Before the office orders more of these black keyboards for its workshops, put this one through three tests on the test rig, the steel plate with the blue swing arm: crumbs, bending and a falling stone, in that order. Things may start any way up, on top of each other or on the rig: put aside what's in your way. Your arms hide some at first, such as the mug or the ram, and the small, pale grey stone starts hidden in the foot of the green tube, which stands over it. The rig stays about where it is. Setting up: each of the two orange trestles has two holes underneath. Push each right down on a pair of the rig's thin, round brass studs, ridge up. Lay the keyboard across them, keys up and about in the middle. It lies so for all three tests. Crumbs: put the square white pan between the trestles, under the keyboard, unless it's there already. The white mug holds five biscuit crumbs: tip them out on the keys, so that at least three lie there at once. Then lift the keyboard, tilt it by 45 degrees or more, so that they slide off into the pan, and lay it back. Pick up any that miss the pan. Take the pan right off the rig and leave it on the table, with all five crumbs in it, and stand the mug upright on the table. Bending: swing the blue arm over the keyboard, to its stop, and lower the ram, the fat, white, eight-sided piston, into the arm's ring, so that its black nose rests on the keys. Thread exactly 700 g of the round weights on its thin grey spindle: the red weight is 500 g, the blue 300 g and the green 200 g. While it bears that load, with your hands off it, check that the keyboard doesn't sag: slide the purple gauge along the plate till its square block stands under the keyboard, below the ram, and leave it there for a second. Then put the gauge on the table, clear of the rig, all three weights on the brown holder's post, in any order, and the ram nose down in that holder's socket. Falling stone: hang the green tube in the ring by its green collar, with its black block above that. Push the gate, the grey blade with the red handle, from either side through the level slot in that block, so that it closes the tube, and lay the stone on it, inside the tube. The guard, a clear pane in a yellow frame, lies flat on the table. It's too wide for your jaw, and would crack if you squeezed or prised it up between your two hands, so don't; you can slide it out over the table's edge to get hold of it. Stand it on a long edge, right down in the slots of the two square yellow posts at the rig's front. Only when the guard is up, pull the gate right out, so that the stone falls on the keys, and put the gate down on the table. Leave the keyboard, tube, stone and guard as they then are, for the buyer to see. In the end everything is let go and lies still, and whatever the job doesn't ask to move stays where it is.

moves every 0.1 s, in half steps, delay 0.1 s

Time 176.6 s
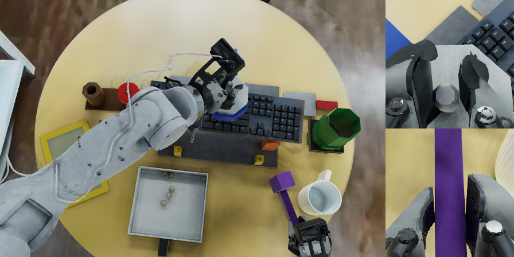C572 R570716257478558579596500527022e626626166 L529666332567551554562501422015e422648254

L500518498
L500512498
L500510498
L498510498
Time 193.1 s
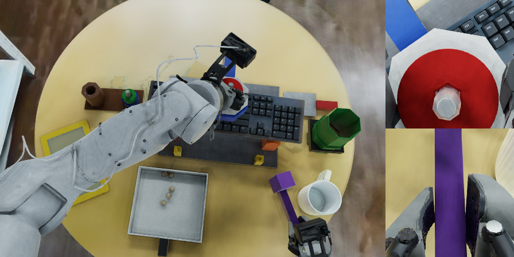C572 R570716257478558579596500527022e626626166 L528669332547570554576500435072e430640262

L498506498
L498506500
L498506500
hold
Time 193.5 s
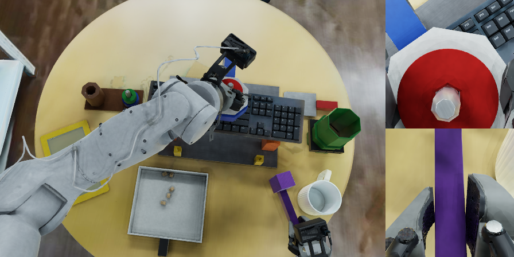C572 R570716257478558579596500527022e626626166 L528670332546570554576500434072e430641262

hold
hold
hold
L500500500500500498525
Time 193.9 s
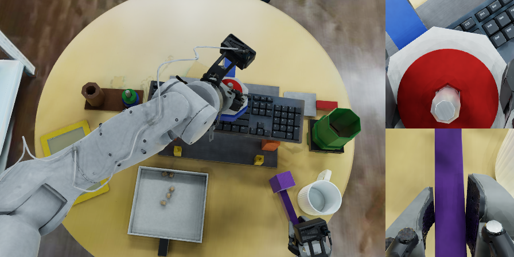C572 R570716257478558579596500527022e626626166 L528670332546571554575500434072e430641262

L500500500500500498525
L500500498498500500522
L500506496498500502505
hold
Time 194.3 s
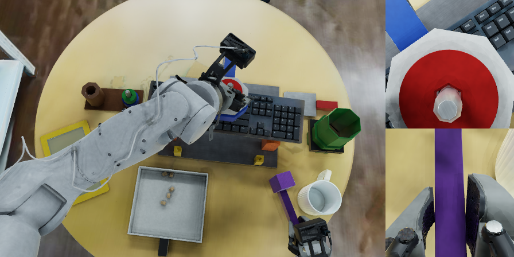C572 R570716257478558579596500527022e626626166 L528670332547570554575500434095e430641262

hold
hold
L498464498
L496426496
L484400504502498498494
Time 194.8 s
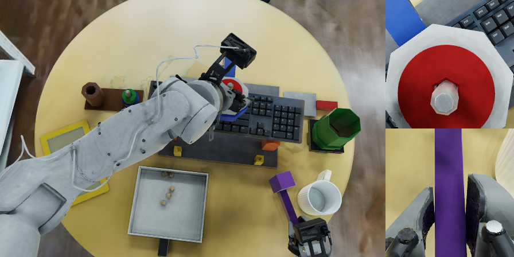C572 R570716257478558579596500527022e626626166 L528664331546571553575500434095e429639263

L469402507502496498494
L445442513502492498480
L431476519502488500483
L427502517500488500489
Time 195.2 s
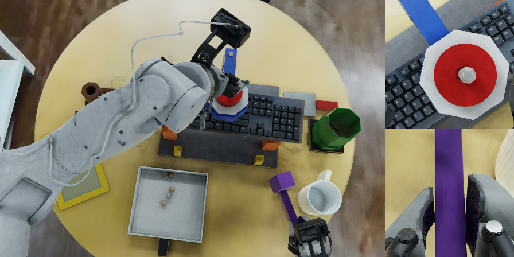C572 R570716257478558579596500527022e626626166 L518652334544570556579500438076e425634264

L433516516500490500494
L435532516500490500495
L437542514498490500500
L439546512498490500500
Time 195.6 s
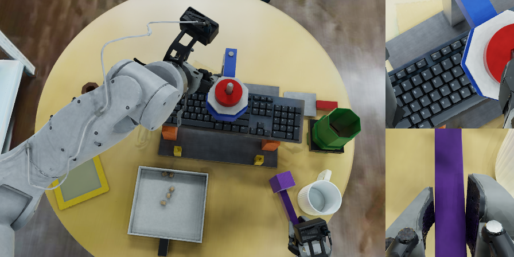C572 R570716257478558579596500527022e626626166 L506657337540570559583500444070e416636261

L441548514498490500500e460510476
L441550512500492500500
L439550512500490500500
L441552510498490500500
